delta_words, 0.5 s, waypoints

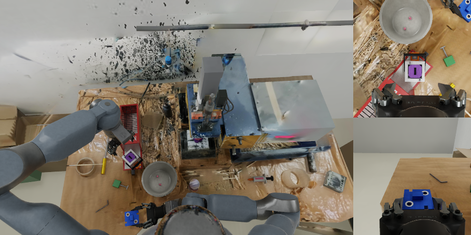R -190 1150 102, -90 42 -13, -14 1 99, 60. L -228 1001 378, 2 100 -3, -70 -1 -72, 88. Camera 1187, 0 88 47, 100 -1 0

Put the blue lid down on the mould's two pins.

R left 2 up 61 away 1 tipleft 1 close 42 L right 0 tipaway 0 open 1
